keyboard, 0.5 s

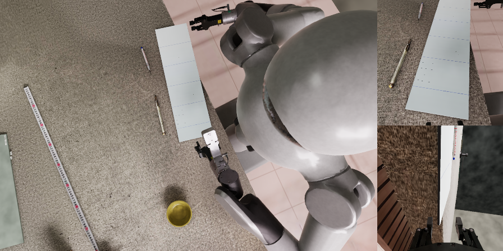R 25 977 635, -97 20 -12, -20 -98 -5, 38. L 64 906 74, -27 76 59, 91 0 41, 45. Camera 996, 0 99 16, 100 0 0

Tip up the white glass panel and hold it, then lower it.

R> d4 f10 w2 e1 j2 L> d6 r1 s3 q1
